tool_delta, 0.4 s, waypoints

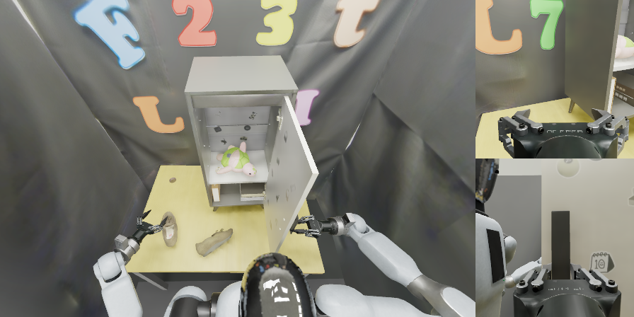R 223 768 320, -98 -17 -8, -8 0 100, 30. L -406 927 459, 32 25 91, 94 0 -34, 102. Camera 1266, 0 74 67, 100 0 0

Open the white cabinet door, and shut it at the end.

R501505495499500500470
